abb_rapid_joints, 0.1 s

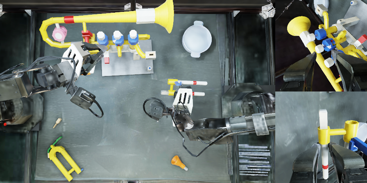R joints 11 -1 34 -35 67 33, 53 -173 105, 54 1 -84, 84 -6 54, 13. L joints 12 -21 26 31 36 51, 155 85 310, 44 -69 -57, -31 47 -82, 29. Camera 1 -5 857, 8 -2 -100, 0 -100 2
T_ROB_R: MoveAbsJ [11.4,-0.6,34.1,-35.4,67.2,33.0], vmax, fine, tool0;
T_ROB_R: g_MoveTo 12.8;
T_ROB_L: MoveAbsJ [11.8,-21.4,26.3,31.5,35.5,50.7], vmax, fine, tool0;
T_ROB_L: g_MoveTo 28.7;

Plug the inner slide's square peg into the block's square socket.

T_ROB_R: MoveAbsJ [13.2,-0.5,33.9,-46.0,73.2,37.7], vmax, fine, tool0;
T_ROB_R: g_MoveTo 0.0;
T_ROB_L: g_MoveTo 28.9;
